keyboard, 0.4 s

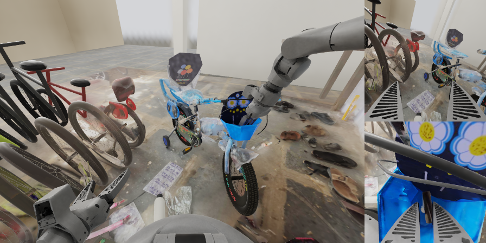R 292 432 576, -18 96 21, 88 7 46, 32. L -240 429 304, -2 33 95, 94 -32 12, 119. Base. Camera 997, 0 56 83, 100 0 0

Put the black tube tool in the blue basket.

R> a1 r23 s3
